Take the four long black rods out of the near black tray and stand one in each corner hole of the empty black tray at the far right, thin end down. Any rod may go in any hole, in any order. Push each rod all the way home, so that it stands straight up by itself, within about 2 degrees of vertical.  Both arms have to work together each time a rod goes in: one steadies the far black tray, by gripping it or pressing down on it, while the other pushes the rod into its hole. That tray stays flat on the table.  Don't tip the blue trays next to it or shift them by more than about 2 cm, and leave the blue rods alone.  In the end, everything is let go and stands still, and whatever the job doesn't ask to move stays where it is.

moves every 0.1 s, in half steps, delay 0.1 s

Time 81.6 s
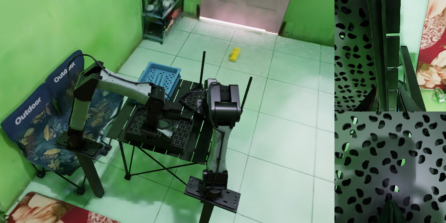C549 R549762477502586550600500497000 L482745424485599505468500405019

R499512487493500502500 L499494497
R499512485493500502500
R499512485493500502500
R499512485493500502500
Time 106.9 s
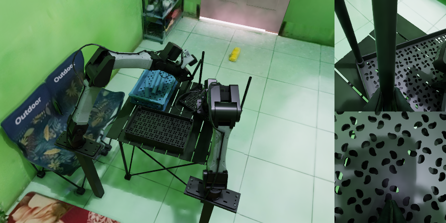C549 R548762476501586550600501497000 L530728499572564526541490409011

R503512486492502499500 L504482501
R503512486492502499500 L506486502
R503512486492502499500 L512488507505502493491
R503512486492502499500 L514488508505502493491
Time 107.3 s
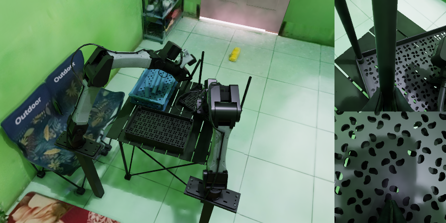C549 R548762476501586550600501497000 L529727498571566525541490410011

R503512486492502499500 L514486508505502491491
R503512486492502499500 L514480508505502491491
R503512486492502499500 L510476506505502493491
R503512486492502499500 L506484502504502495491
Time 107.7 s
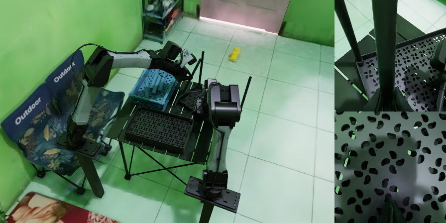C549 R548762476501586550600501497000 L530726498572564525541490409011

R503512486492502499500 L503488499506502496491
R503512486494502500500 L500490500506502496491
R503512486492502499500 L500490500
R503512486492502499500 L500490500
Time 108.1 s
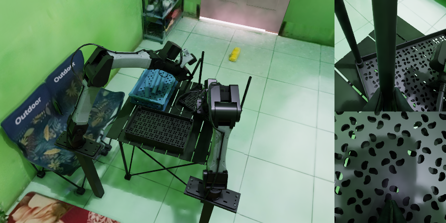C549 R548762476501586550600501497000 L530726498573564525541490409011

R503512486492502499500 L502488501
R503512486492502499500 L500488500
R503512486492502499500 L500488500
R503512486492502499500 L501490498
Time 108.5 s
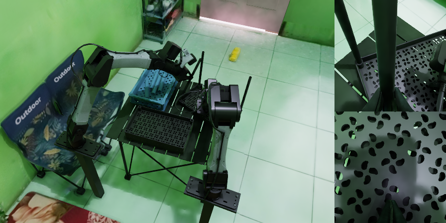C549 R548762476501586550600501497000 L530726498573563526540490409011

R503512486492502499500 L500494500
R503512486492502499500
R503512486494502500500
R503512486492502499500
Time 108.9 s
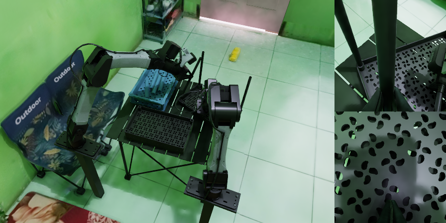C549 R548762476501586550600501497000 L530724498574562526540491409010

R503512486492502499500
R503512486494502500500
R503512486492502499500 L501506498
R503512486492502499500 L500510496497498501491
R503512486492502499500 L500514496497498503491
R503512486492502499500 L501516496
R503512486492502499500 L502518501497498503491
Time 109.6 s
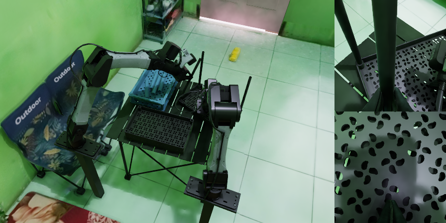C549 R548762476501586550600501497000 L530725498574563526540491409010

R503512486494502500500 L502524501496498505491
R503512486492502499500 L501524503496498505491
R503512486492502499500 L504522501496498505491
R503512486492502499500 L504522501496498505491
R503512486492502499500 L504522501
R503512486492502499500 L504522501496498505491
R503512486492502499500 L504522501496498505491
R503512486494502500500 L503522503
R503512486494502500500 L503522503
R503512486492502499500 L501518503
R503512486492502499500 L499510502
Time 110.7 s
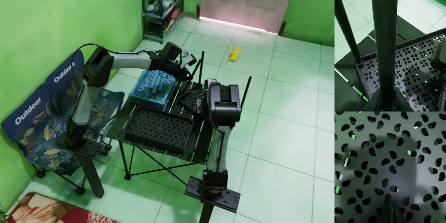C549 R548762476501586550600501497000 L530727499573563525540491409011

R503512486492502499500 L497508501
R503512486492502499500 L497508501
R503512486492502499500 L498508499
R503512486492502499500 L496508499
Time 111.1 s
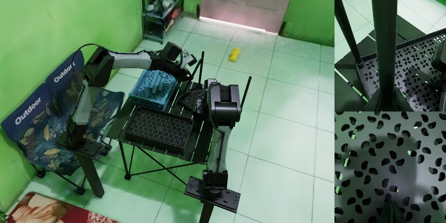C549 R548762476501586550600501497000 L530727499573564526540491409010

R503512486492502499500 L496506499
R503512486494502500500 L496506499
R503512486492502499500 L499506497
R503512486492502499500 L499506497
R503512486492502499500 L498506499
R503512486492502499500 L496504499
R503512486492502499500 L496504499
R503512486492502499500 L497504497
R503512486492502499500 L497504497
R503512486492502499500 L496504499
R503512486492502499500 L496504499
R503512486492502499500 L496504499
R503512486492502499500 L497504497
R503512486492502499500 L499504497
R503512486492502499500 L499504497
R503512486492502499500 L498506499500500500491
R503512486492502499500 L497510501
R503512486492502499500 L494510500505500493491
R503512486492502499500 L491508496509500488491
R503512486492502499500 L483506489513500484491
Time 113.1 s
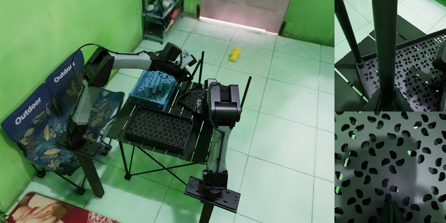C549 R548762476501586550600501497000 L530727498574561527540491409011

R503512486492502499500 L480504486514500480491
R503512486492502499500 L474504484518500477491
R503512486492502499500 L471504480519502473491
R503512486494502500500 L467508479519502473491
